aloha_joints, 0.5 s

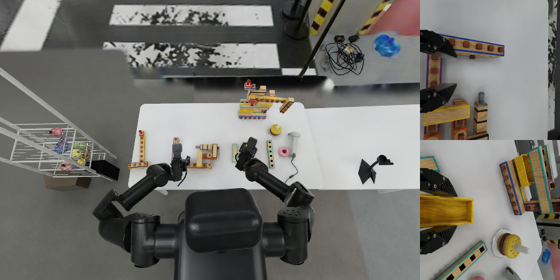R joints -27 -32 60 -85 -79 -3 -66, 507 -238 50, 62 -34 -71, -48 -88 0, 52. L joints -19 50 -48 -114 88 30 57, 422 189 100, 55 -2 -84, -2 -100 1, 48. Camera 47 22 1337, 37 0 -93, -2 -100 -1
[-0.332, 0.878, -0.830, -1.985, 1.528, 0.520, 1.002, 0.45, -0.469, -0.559, 1.053, -1.481, -1.380, -0.059, -1.146, 0.49]

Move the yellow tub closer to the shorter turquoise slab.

[-0.317, 0.975, -0.727, -1.922, 1.557, 0.568, 0.871, 0.47, -0.439, -0.541, 1.057, -1.457, -1.359, -0.101, -1.140, 0.10]
